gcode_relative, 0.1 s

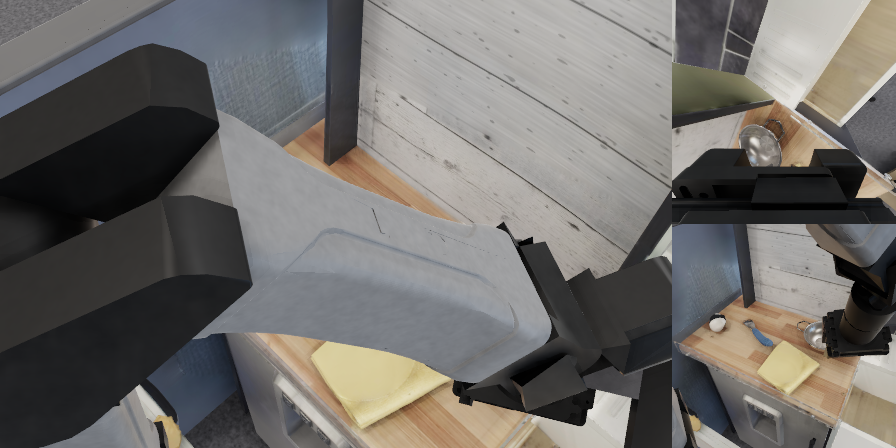R 303 -92 46, 43 11 -90, -78 -46 -43, 27. Camera 40 -184 598, 41 41 -82, 71 -71 0

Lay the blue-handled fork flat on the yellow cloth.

G91 G1 X-3.3 Y3.9 Z2.1 A-1.5 B-0.3 C3.6 S33.9
